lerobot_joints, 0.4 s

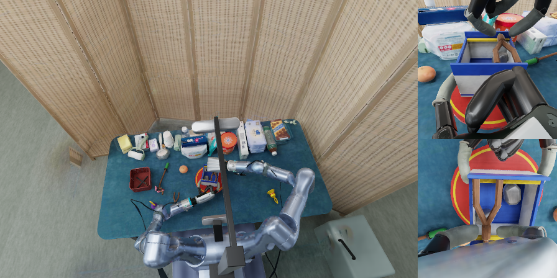R joints 49 -79 48 -89 -41 -13 -93, 415 -25 161, 5 3 -100, 19 98 3, 21, tips -8 94 115, -23 119 144, -32 80 99, -43 85 79, -59 88 69. L joints -13 -124 -63 -55 -147 65 55, 365 13 115, 92 -21 -34, -23 -97 0, 94, tips 19 72 139, 29 156 143, 27 81 76, 46 85 70, 60 86 57. Camera -117 35 1324, 54 -3 -84, -8 -100 -2
{"right_j1.pos": 49.5, "right_j2.pos": -79.3, "right_j3.pos": 48.0, "right_j4.pos": -89.2, "right_j5.pos": -40.9, "right_j6.pos": -13.4, "right_j7.pos": -93.4, "right_grip.pos": 20, "right_thumb_x.pos": -8.0, "right_thumb_y.pos": 94.1, "right_thumb_z.pos": 115.4, "right_index_x.pos": -22.7, "right_index_y.pos": 119.2, "right_index_z.pos": 143.9, "right_middle_x.pos": -31.8, "right_middle_y.pos": 79.7, "right_middle_z.pos": 99.4, "right_ring_x.pos": -43.0, "right_ring_y.pos": 84.8, "right_ring_z.pos": 78.6, "right_little_x.pos": -59.3, "right_little_y.pos": 87.9, "right_little_z.pos": 68.6, "left_j1.pos": -13.2, "left_j2.pos": -124.1, "left_j3.pos": -62.8, "left_j4.pos": -55.3, "left_j5.pos": -146.6, "left_j6.pos": 65.1, "left_j7.pos": 55.3, "left_grip.pos": 89, "left_thumb_x.pos": 18.8, "left_thumb_y.pos": 71.9, "left_thumb_z.pos": 138.5, "left_index_x.pos": 28.7, "left_index_y.pos": 155.7, "left_index_z.pos": 142.9, "left_middle_x.pos": 27.2, "left_middle_y.pos": 81.0, "left_middle_z.pos": 75.8, "left_ring_x.pos": 45.7, "left_ring_y.pos": 85.3, "left_ring_z.pos": 70.0, "left_little_x.pos": 60.3, "left_little_y.pos": 85.8, "left_little_z.pos": 57.4}

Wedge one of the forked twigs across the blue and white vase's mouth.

{"right_j1.pos": 51.5, "right_j2.pos": -76.7, "right_j3.pos": 43.1, "right_j4.pos": -93.6, "right_j5.pos": -41.3, "right_j6.pos": -7.7, "right_j7.pos": -90.8, "right_grip.pos": 6, "right_thumb_x.pos": -6.6, "right_thumb_y.pos": 96.4, "right_thumb_z.pos": 109.4, "right_index_x.pos": -22.7, "right_index_y.pos": 111.2, "right_index_z.pos": 141.1, "right_middle_x.pos": -31.8, "right_middle_y.pos": 79.7, "right_middle_z.pos": 99.4, "right_ring_x.pos": -43.0, "right_ring_y.pos": 84.8, "right_ring_z.pos": 78.6, "right_little_x.pos": -59.4, "right_little_y.pos": 87.9, "right_little_z.pos": 68.6, "left_j1.pos": -13.2, "left_j2.pos": -124.1, "left_j3.pos": -62.8, "left_j4.pos": -55.3, "left_j5.pos": -146.6, "left_j6.pos": 65.1, "left_j7.pos": 55.3, "left_grip.pos": 47, "left_thumb_x.pos": 18.7, "left_thumb_y.pos": 71.7, "left_thumb_z.pos": 138.6, "left_index_x.pos": 28.8, "left_index_y.pos": 155.3, "left_index_z.pos": 143.0, "left_middle_x.pos": 27.2, "left_middle_y.pos": 81.0, "left_middle_z.pos": 75.8, "left_ring_x.pos": 45.7, "left_ring_y.pos": 85.3, "left_ring_z.pos": 70.0, "left_little_x.pos": 60.3, "left_little_y.pos": 85.7, "left_little_z.pos": 57.4}
